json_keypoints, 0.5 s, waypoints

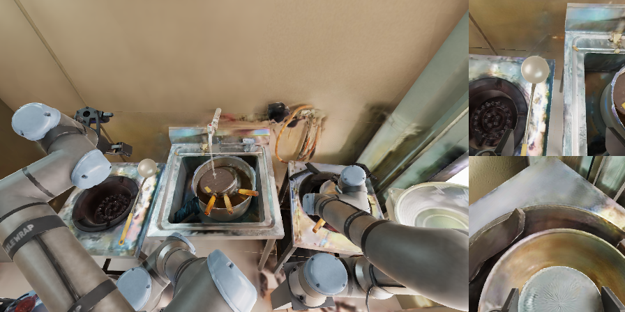R 358 -578 104, 30 -40 -86, -81 -59 -1, 80. L 376 375 428, 48 2 -88, 1 -100 -2, 88. Camera -112 -6 951, 65 -4 -76, -7 -100 -1
{"right": {"points": [322.1, -529.1, 207.7, 398.8, -548.0, 104.3, 317.7, -607.1, 103.7]}, "left": {"points": [319.0, 372.2, 533.0, 376.5, 321.4, 426.2, 375.7, 428.9, 428.8]}}

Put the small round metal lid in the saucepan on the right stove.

{"right": {"points": [316.6, -532.5, 204.9, 376.0, -564.1, 101.1, 326.4, -599.0, 101.0]}}
